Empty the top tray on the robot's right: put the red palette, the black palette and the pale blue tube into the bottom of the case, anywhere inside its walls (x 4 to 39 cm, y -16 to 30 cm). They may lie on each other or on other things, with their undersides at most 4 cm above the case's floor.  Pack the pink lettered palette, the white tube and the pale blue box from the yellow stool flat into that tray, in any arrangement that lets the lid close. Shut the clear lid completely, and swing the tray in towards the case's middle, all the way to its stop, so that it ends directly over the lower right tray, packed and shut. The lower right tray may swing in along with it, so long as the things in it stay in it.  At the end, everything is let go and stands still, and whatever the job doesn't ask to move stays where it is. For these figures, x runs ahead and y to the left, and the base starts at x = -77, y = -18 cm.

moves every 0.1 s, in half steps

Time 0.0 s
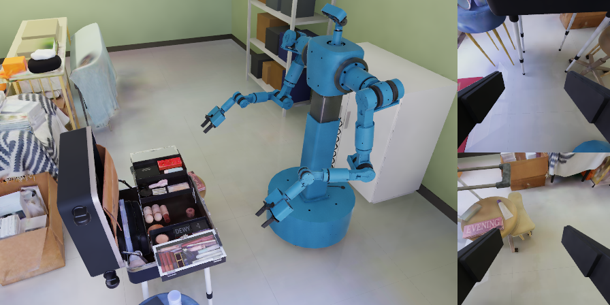C534 R453800753429567477473504596072e576763798 L533815562429567478471501596072e661766597 E500547

L513504504e513500506 B500500498
L546516519e549500524
L588530535e587496543
L627536543e620486557
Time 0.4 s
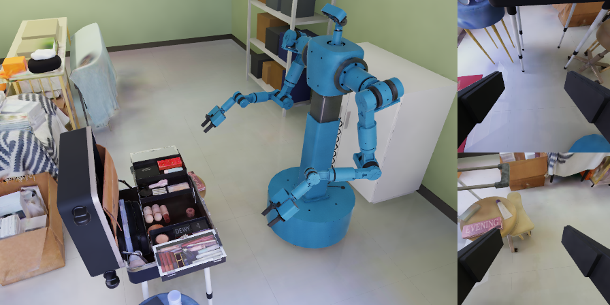C534 R453800754429567478473504596072e577763798 L544818567429567479472501596072e672765601 E500547

L645528546e635474564
L648518543e635462564
L636510535e620454557
L613502527e598456548
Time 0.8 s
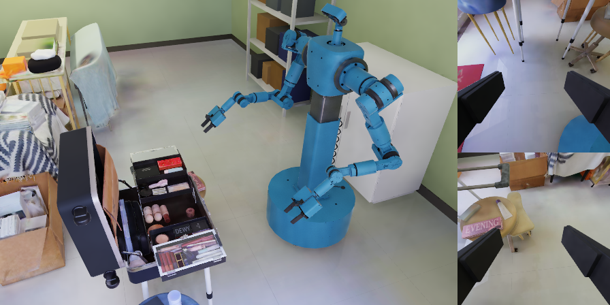C534 R453800754429567478473504596072e577763798 L572821576429567479472500596072e697759612 E500547

L570498516e559468531
L532500506e525486514
L509498499
L503498497
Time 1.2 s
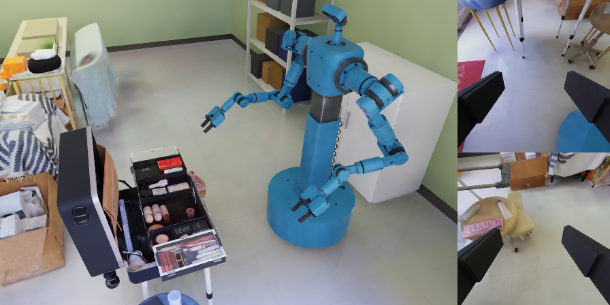C534 R453800753429567477473504596072e576763798 L579821577429568479471500596072e704755616 E500547

hold
hold
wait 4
R497492497e493498502
R490472484495500496500e475492507
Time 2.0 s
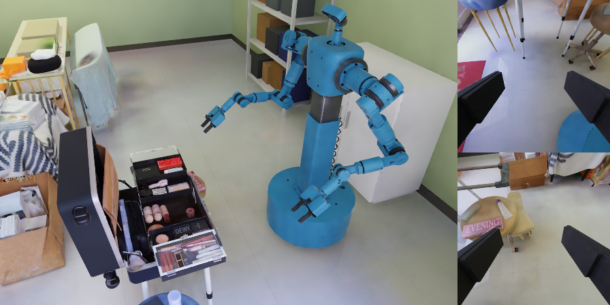C534 R453799753430567477473505596072e574762798 L579821577429567479471500596072e704755616 E500547

R487446469487500494500e452486512
R482416457486500491500e432476516
R489402448487498488500e414466521
R501392444488494486500e404454526
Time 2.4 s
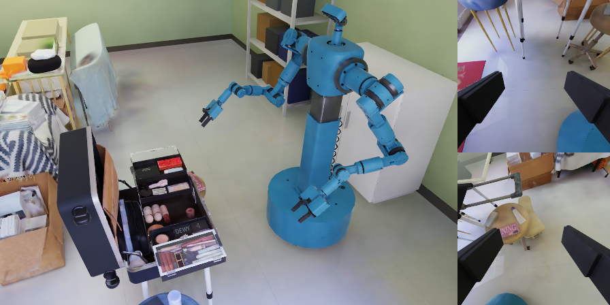C534 R452782743437571469474518595072e560756802 L579821577429567479471500596072e704755616 E500547

R523398447492492480500e402446530
R538402460498492479500e400434531
R552414481509492480500e406428533
R566428504516492478500e411422535
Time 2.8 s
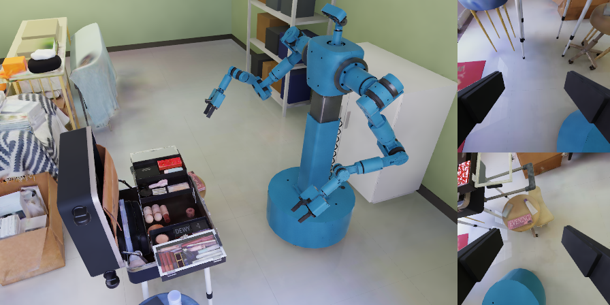C534 R463764736452582467473521594072e540743809 L579821577429567479471500596072e704755616 E500547

R567442526521494479500e422420534
R566458544527496481500e436424530
R558464556528498486500e447430529
R546472554524500491500e461442523
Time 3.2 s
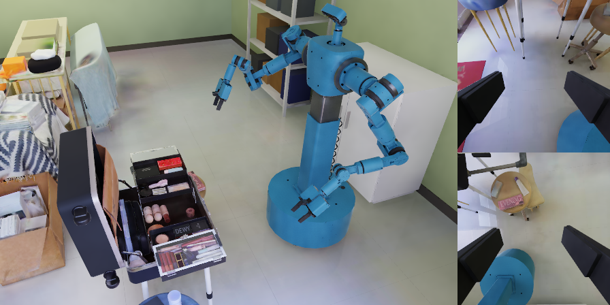C534 R477755745465592483473507596072e527728815 L579821577429567479471500596072e704755616 E500547

R535478549521500494500e471456518
R516486530512502495500e485474508
R505494512e493488502
hold
